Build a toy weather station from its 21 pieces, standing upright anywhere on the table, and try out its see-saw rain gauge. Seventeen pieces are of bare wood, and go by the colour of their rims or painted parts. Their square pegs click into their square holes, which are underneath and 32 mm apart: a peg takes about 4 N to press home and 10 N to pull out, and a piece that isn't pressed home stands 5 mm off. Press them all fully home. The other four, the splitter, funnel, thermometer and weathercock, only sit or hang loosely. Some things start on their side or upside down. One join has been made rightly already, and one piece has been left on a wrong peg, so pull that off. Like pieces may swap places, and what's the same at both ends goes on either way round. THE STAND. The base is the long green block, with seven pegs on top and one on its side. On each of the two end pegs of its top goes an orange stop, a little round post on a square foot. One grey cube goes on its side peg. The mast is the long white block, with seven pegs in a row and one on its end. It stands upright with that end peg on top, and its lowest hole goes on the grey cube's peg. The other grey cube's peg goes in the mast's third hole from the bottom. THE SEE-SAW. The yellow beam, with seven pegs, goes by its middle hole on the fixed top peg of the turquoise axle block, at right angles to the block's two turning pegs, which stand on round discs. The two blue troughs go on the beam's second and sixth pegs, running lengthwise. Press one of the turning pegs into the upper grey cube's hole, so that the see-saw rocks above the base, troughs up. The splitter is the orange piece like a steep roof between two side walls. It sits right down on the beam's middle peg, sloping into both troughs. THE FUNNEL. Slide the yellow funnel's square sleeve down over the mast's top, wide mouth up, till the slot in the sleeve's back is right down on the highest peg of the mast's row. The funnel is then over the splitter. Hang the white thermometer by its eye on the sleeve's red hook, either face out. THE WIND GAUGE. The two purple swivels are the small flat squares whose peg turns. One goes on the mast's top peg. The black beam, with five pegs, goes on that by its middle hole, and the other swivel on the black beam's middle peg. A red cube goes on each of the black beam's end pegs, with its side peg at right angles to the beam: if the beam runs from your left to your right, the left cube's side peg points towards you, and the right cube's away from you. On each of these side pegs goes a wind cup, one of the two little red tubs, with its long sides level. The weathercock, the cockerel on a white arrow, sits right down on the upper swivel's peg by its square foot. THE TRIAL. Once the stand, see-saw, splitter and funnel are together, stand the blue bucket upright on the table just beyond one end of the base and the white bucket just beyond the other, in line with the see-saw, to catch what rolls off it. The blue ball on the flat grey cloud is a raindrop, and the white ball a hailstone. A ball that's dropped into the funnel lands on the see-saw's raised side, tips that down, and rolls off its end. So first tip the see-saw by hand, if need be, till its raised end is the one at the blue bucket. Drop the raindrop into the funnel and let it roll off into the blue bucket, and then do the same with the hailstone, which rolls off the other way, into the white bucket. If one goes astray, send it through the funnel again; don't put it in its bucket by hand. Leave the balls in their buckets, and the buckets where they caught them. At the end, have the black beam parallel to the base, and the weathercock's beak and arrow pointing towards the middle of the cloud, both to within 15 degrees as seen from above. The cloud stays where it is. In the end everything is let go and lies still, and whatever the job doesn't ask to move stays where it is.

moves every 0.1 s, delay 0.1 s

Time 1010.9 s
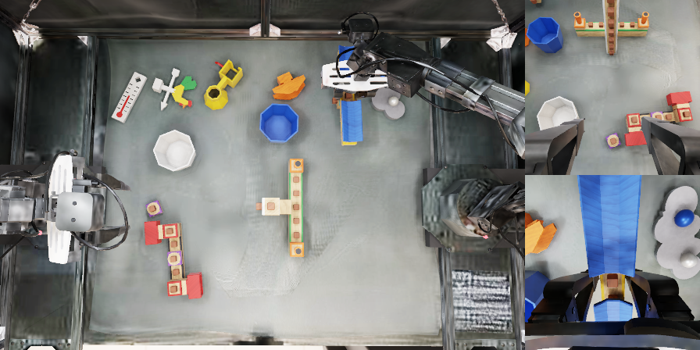C584 R551704316499600500400499501031 L446652252558581499502500600055

R497502498
R497500498
R497499498
R497498498
R497498498
R497498498
R498498499
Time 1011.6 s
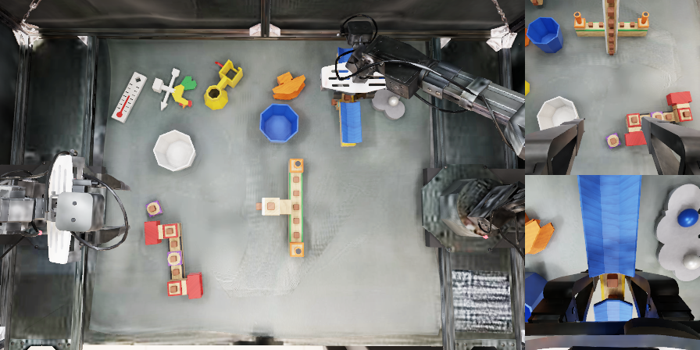C584 R551705316499600500400499500031 L446652252558581499502500600055

hold
R499498500
hold
R499502500
R498505500501501500490
R497507501
R499509500501502499490
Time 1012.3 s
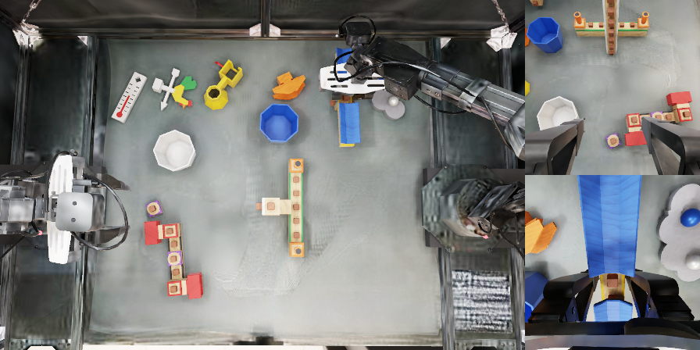C584 R550705316499600501400499500031 L446652252558581499502500600055

R500510499
R501510499
R501508499
R501506500
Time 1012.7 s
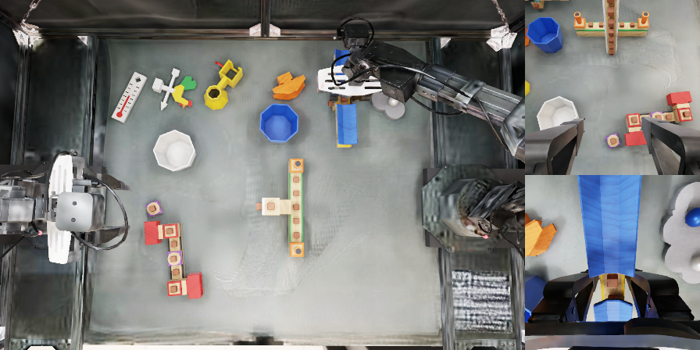C584 R549707316499600502400499501031 L446652252558581499502500600055

R502505499
R502504499
R502504499
R502504499
R501503500
hold
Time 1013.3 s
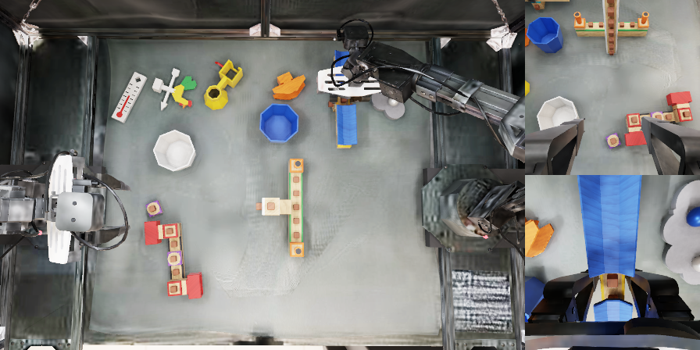C584 R550708315500600501400500502031 L446652252558581499502500600055

hold
hold
R500500500500500500525
R500500500500500500525
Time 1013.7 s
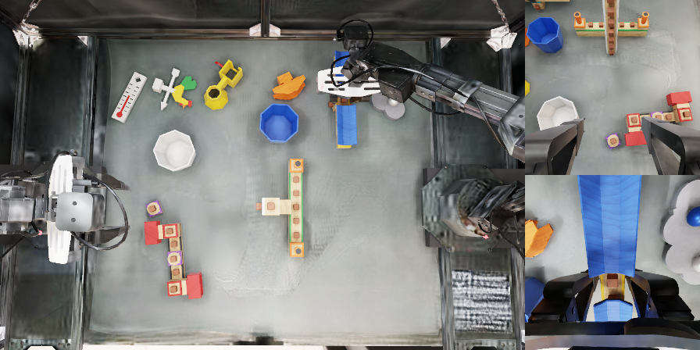C584 R550709315500600501400500502034 L446652252558581499502500600055

R500500500500500500518
hold
hold
hold
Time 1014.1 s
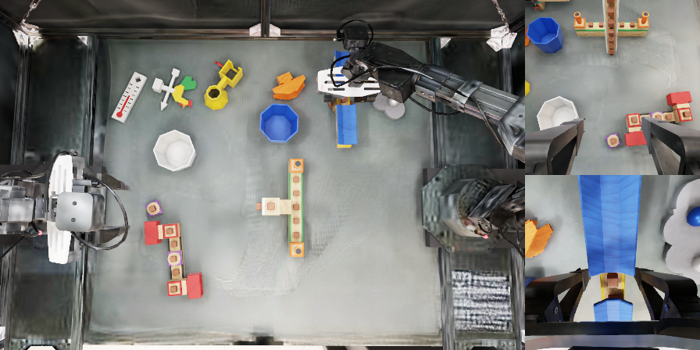C584 R550709315500600501400500502055 L446652252558581499502500600055

hold
R497490503501500502500
R494479506503500503500
R495471506503500503500
R495464505503500503500
R498466503501500502500
R499470501
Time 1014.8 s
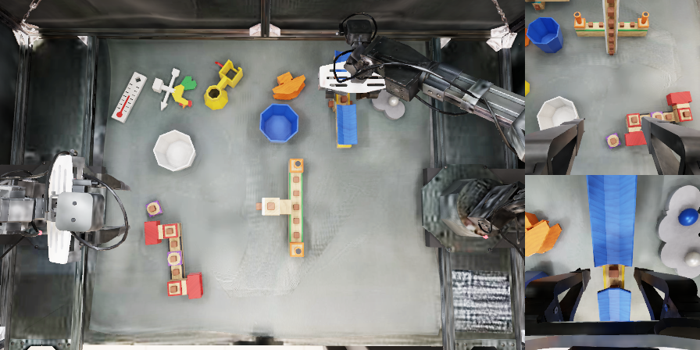C584 R549702316499600502400499502055 L446652252558581499502500600055

R500477502499500501500
R500482502
R500494501499500501500
R501503502499500500500
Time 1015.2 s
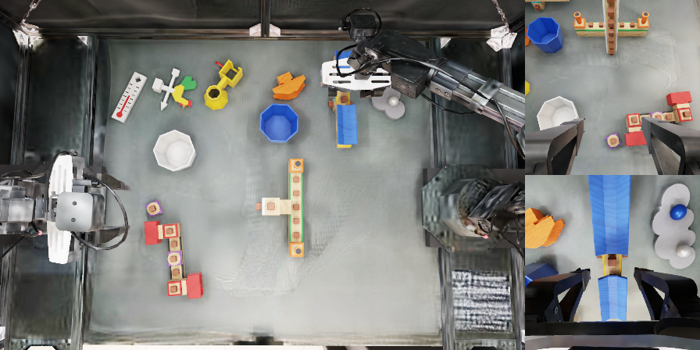C584 R550697314500600500400500502055 L446652252558581499502500600055

R501504502
R501503503
R501500503
R501500502
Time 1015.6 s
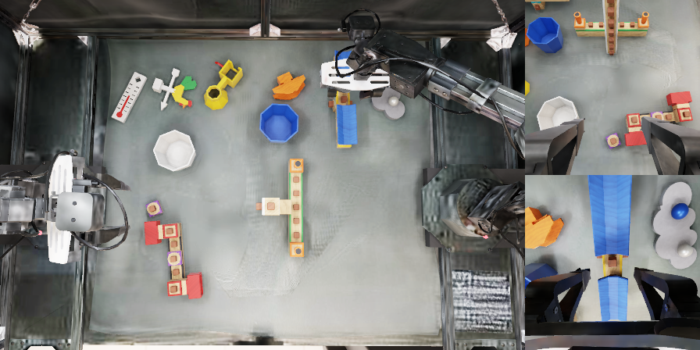C584 R550698314500600499400500502055 L446652252558581499502500600055

R501500502
R501499503
R501499503
hold
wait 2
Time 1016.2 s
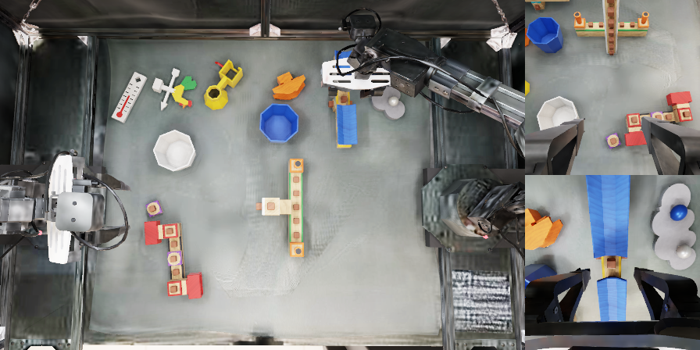C584 R550698315500600499400500502055 L446652252558581499502500600055

hold
R499507501
R499516501501499501500
R499524501
R501529499500499500500
R502525498
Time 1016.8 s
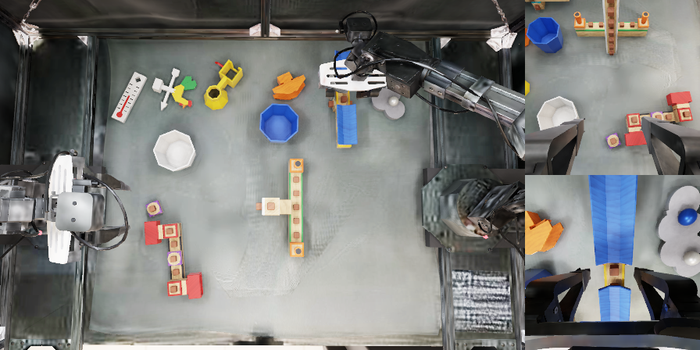C584 R549703316498600500400498501055 L446652252558581499502500600055

R503519498
R503511498499500499462
R503506497499500499462
R503503497499500499476
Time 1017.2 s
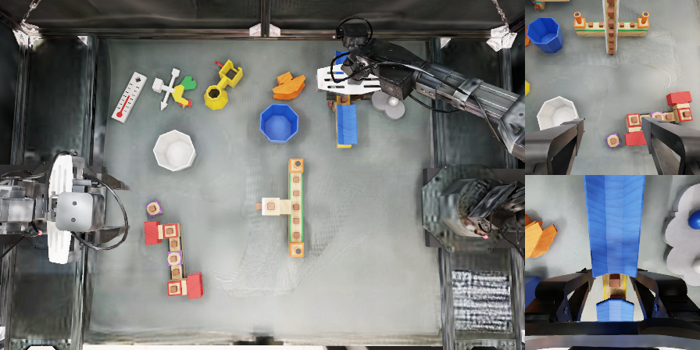C584 R549708316498600500400498501042 L446652252558581499502500600055

R503503497499500499487
R503503497499500499487
R503503497499500499487
R502503497
R502503497
R502502498
R502502498
R502502498
R501502498
R501502498
R501502498
R501502498
R501502498
R501502498
R501502498
R501502498
R501501498
R501502498
R501501498
R498490501501500501490
R495479504502500502490
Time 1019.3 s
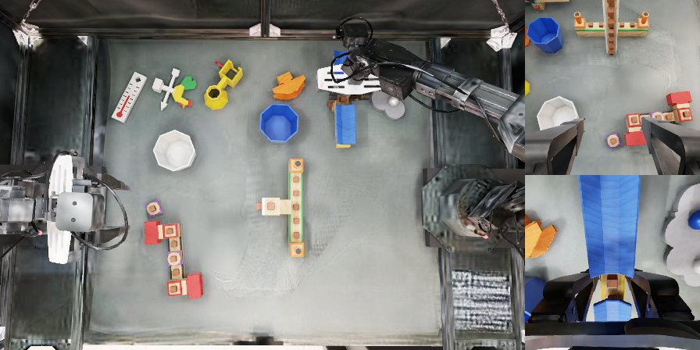C584 R549708316499600500400499501031 L446652252558581499502500600055

R496471504502499502490
R494463506504499503490
R495475506503499503490
R498492503502499501490
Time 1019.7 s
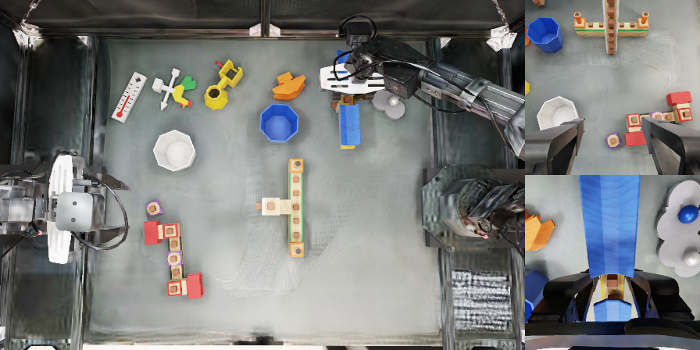C584 R551704315500600499400500500031 L446652252558581499502500600055

R498501504
R497504504
R497503504
R497499504
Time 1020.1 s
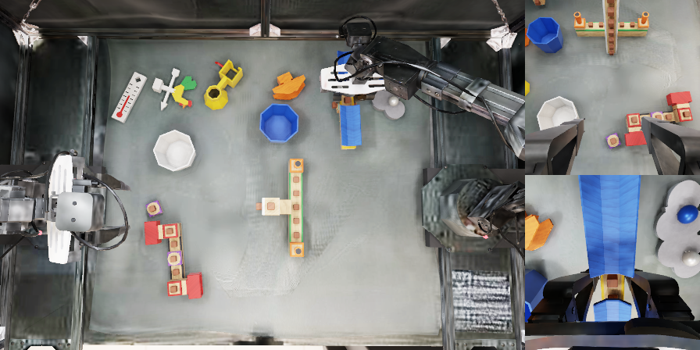C584 R551705315501600499400501500031 L446652252558581499502500600055

R497496504
R496495504
R496495504
R497495503
R496495503
R497495503
R496495503
R497496503
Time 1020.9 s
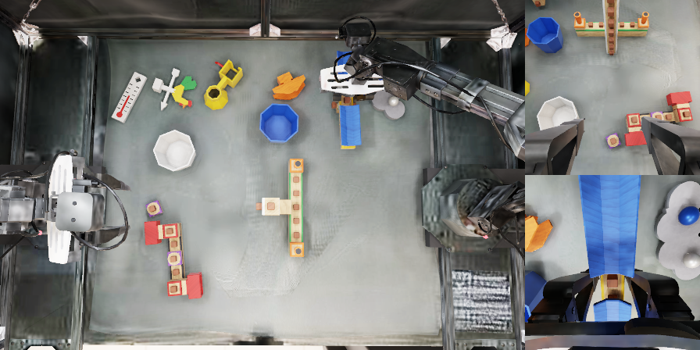C584 R551705315501600499400501500031 L446652252558581499502500600055

R498497501
R499498501
R500498500
hold
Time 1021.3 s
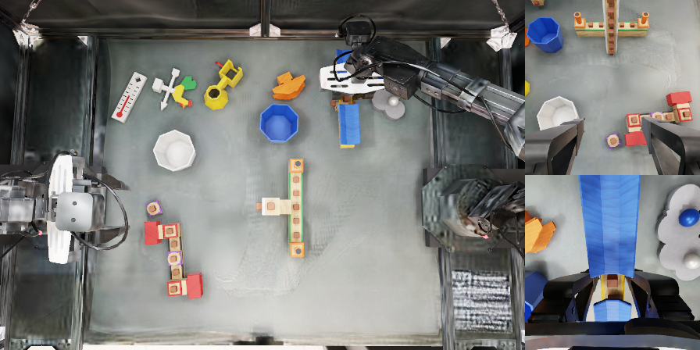C584 R550705315500600500400500500031 L446652252558581499502500600055

hold
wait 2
R500503501
R500506501501501501490
R499509501
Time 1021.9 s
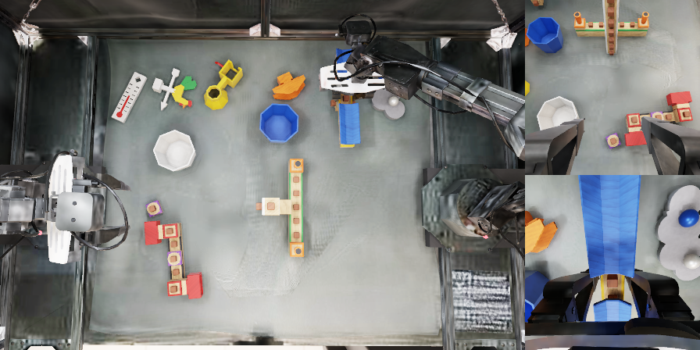C584 R550704316499600501400499500031 L446652252558581499502500600055

R501512499
R503513497
R505515496
R505513495
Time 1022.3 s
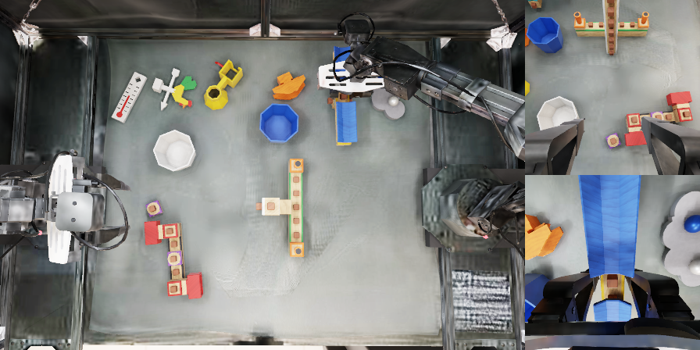C584 R549705317497600503400497500031 L446652252558581499502500600055

R505511496
R505509495
R505509496
R505508496
R505508496
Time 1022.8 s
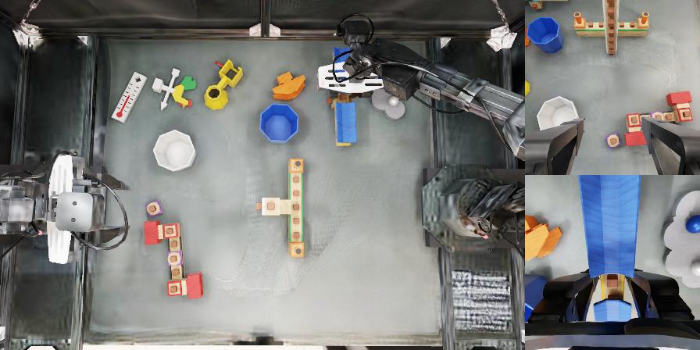C584 R549706317497600503400497500031 L446652252558581499502500600055

R504506497
R503504498
R501502499
hold
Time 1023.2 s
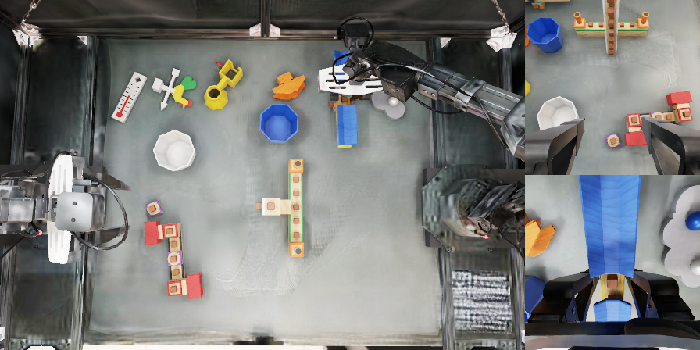C584 R550708316498600502400498500031 L446652252558581499502500600055

hold
R500501500501501500525
R501501500500501500525
R500501499500500500518
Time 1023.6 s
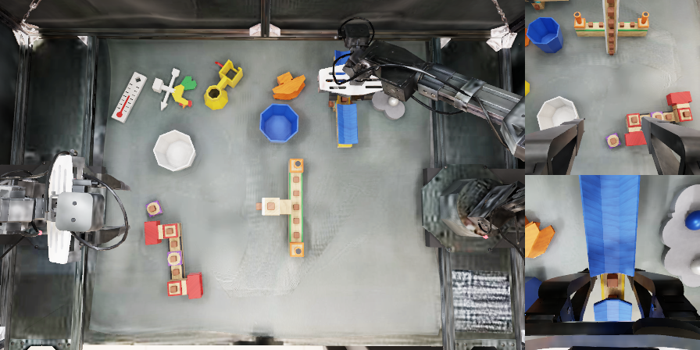C584 R550708316498600502400498501045 L446652252558581499502500600055

hold
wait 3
R497490503501500501500
R494480506503500503500
R494470506503500503500
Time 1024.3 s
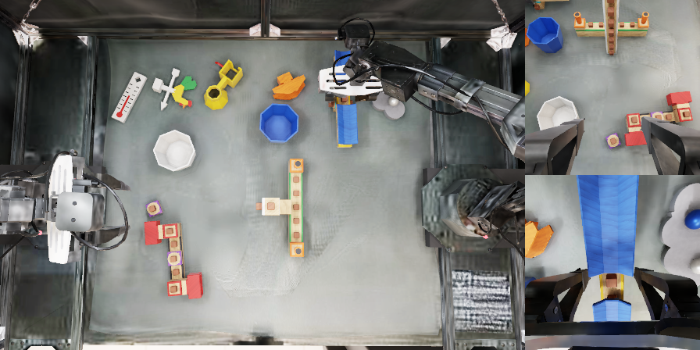C584 R550708316499600502400499501055 L446652252558581499502500600055

R494464506503500503500
R496466503
R497469501501500501500
R497476501500500501500
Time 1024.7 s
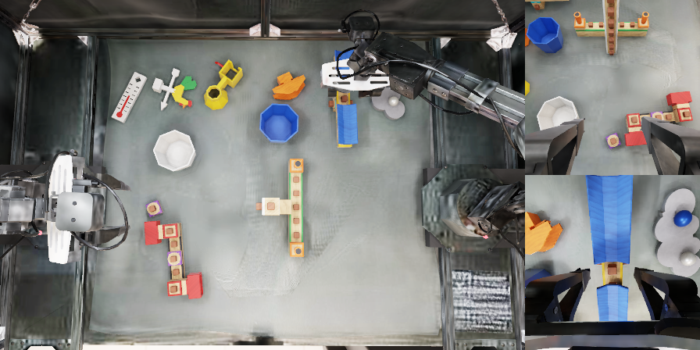C584 R550700316498600502400498501055 L446652252558581499502500600055

R498482500499500501500
R498493501499500501500
R499503501500499500500
R498502503
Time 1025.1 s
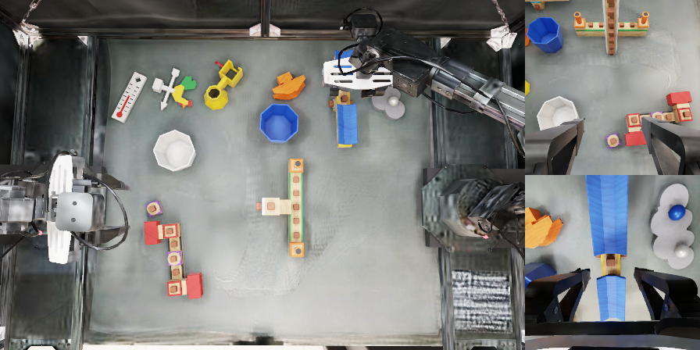C584 R551697315499600499400499502055 L446652252558581499502500600055

R498501502
hold
hold
hold
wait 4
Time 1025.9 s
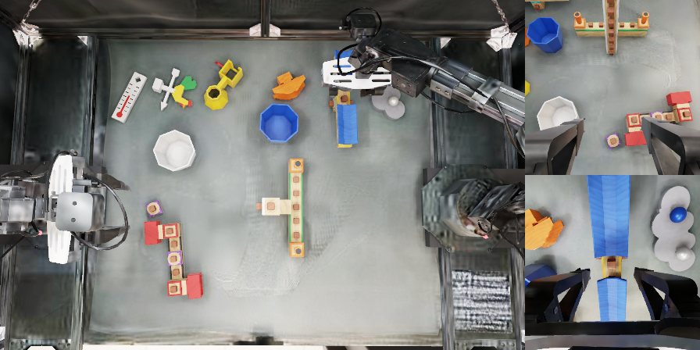C584 R550697315499600500400499501055 L446652252558581499502500600055

R500508502
R500516502
R500524501
R501528500
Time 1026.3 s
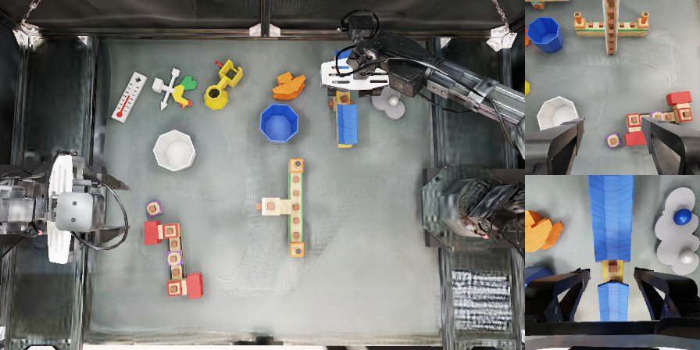C584 R550701316499600500400499501055 L446652252558581499502500600055

R501524499
R501517499
R501510499499500500462
R501504498499499500462
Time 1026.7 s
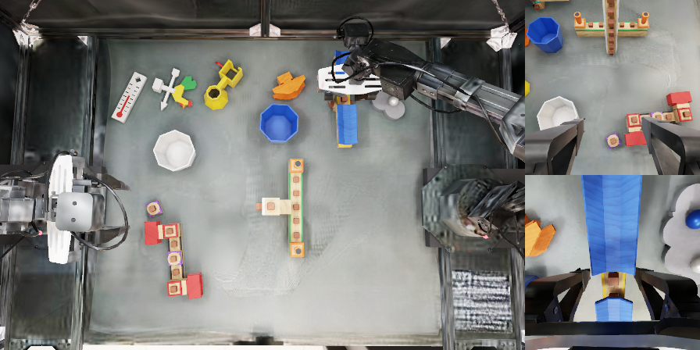C584 R550708316499600500400499500049 L446652252558581499502500600055

R502502499499500500476
R502501499499501500487
R502501499499501500487
R502501499499501500487
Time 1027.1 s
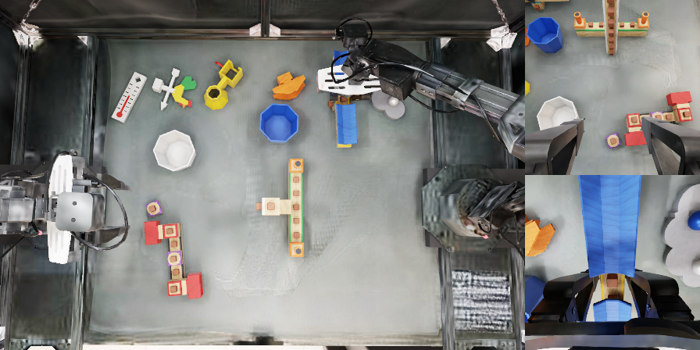C584 R550708316499600500400499500031 L446652252558581499502500600055

R502501499
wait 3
R498490502502500501490
R495479505503500502490
R496470505503500502490
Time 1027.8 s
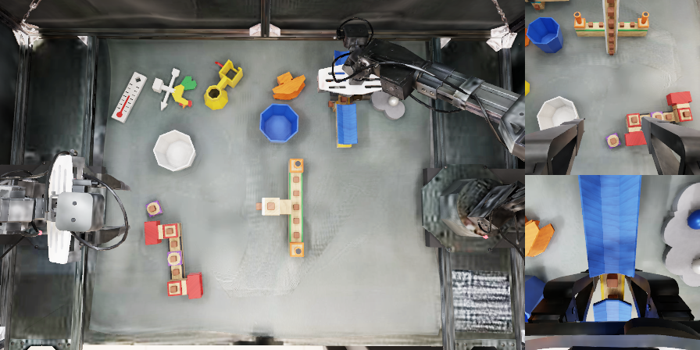C584 R550708316499600500400499500031 L446652252558581499502500600055

R495465505503500502490
R496479503501499501490
R499496500500499500490
R498504502
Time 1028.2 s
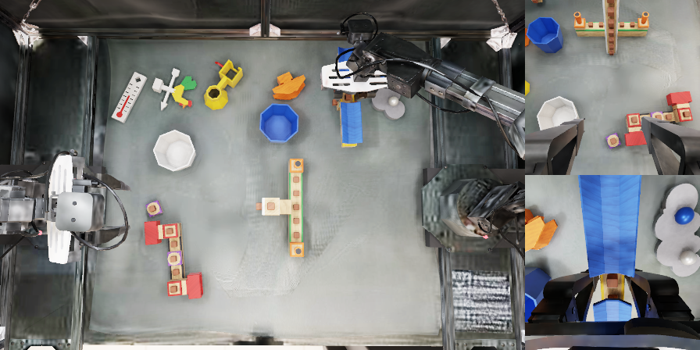C584 R551702315500600499400500500031 L446652252558581499502500600055

R497508502
R497505502
R498501502
R498499502
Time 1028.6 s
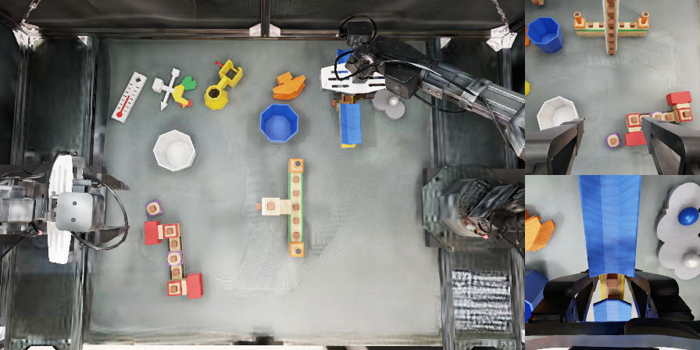C584 R551705315500600499400500499031 L446652252558581499502500600055

R497499502
R498499502
R497498502
R498498502
R498498502
R498498502
R498499501
R498499501
R498499501
R498499501
R498499501
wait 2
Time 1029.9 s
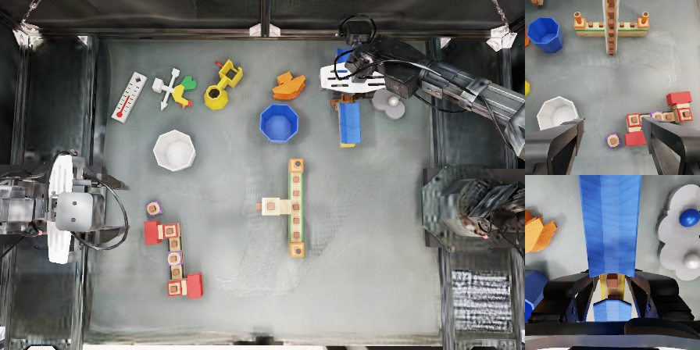C584 R550704315499600499400499499031 L446652252558581499502500600055

hold
R500503500501501500490
R499506500502501501490
R501509500502501500490
R503511497502501499490
R503511496
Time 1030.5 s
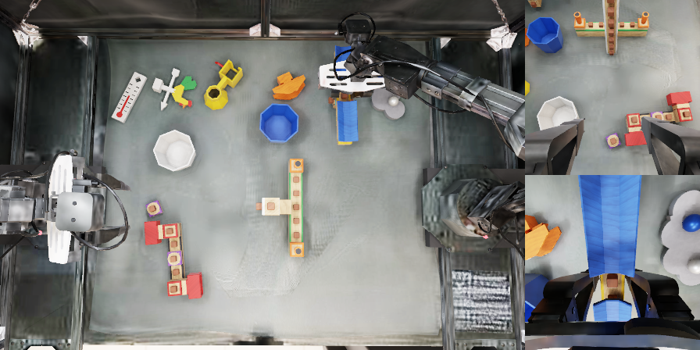C584 R549705317497600502400497500031 L446652252558581499502500600055

R503512495
R503510495
R504506495
R504504494
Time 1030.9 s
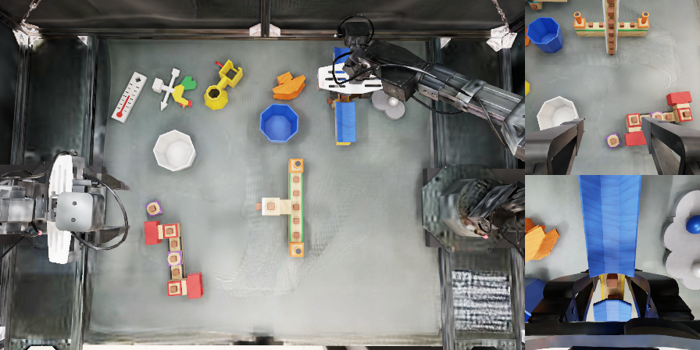C584 R549707317497600504400497500031 L446652252558581499502500600055

R504504495
R504504495
R503504495
R503503496
R501502497
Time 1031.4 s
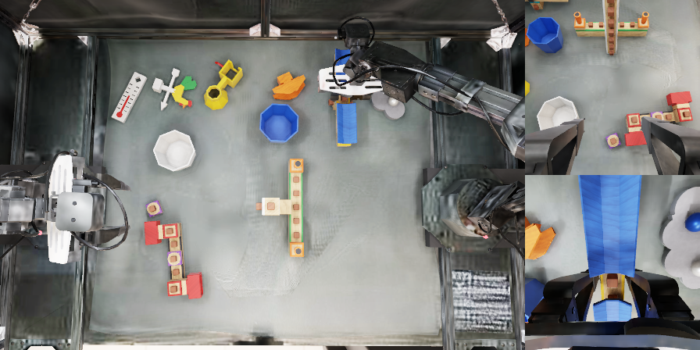C584 R550708317498600503400498501031 L446652252558581499502500600055

R500501498
R500501498
R501501498
R501501498
R501501498
R501501498
R500501498
R500501498
R500501498
R500501498
hold
R500500499500500500525
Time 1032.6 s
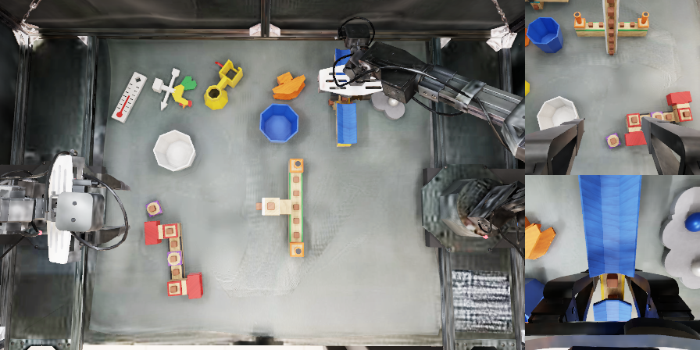C584 R550708317498600504400498501031 L446652252558581499502500600055

R500501499500500500525
R499500501500500501518
R500498504
R500497506
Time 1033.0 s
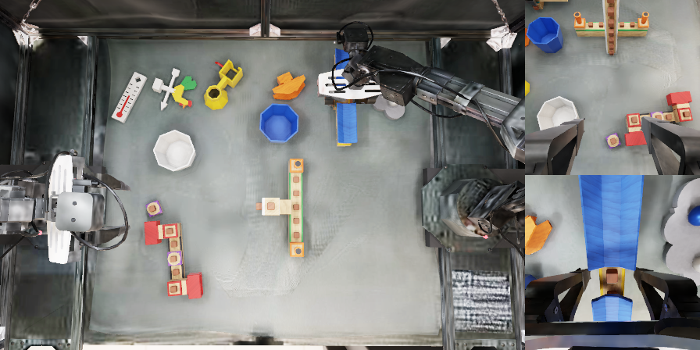C584 R550709315499600502400499500055 L446652252558581499502500600055

R500498505
R501498505
R498488506502501502500
R494478508503500503500
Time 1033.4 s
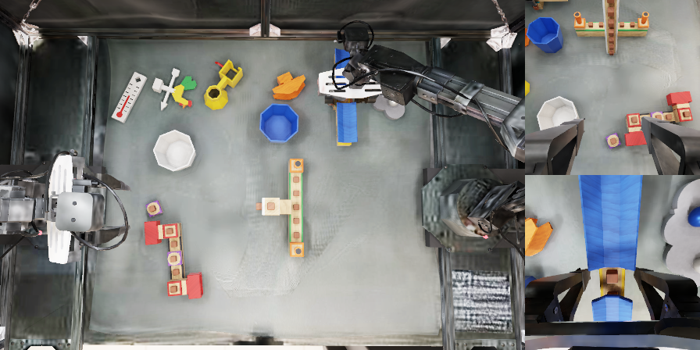C584 R550709315498600503400498501055 L446652252558581499502500600055

R494469507503500503500
R495465505502500502500
R498468502500500501500
R500472501499501500500
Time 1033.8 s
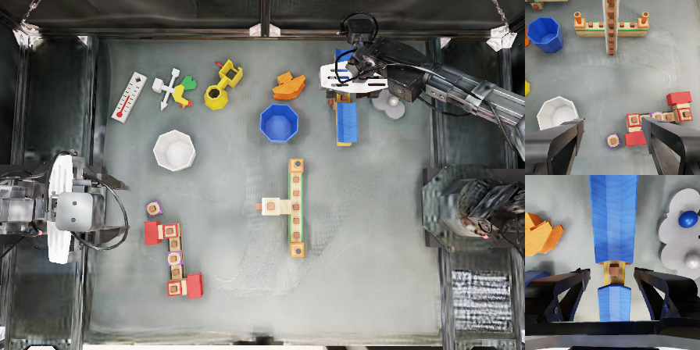C584 R549701316497600504400497501055 L446652252558581499502500600055

R500478501498501500500
R500483501498501500500
R500495501
R501505500499500500500
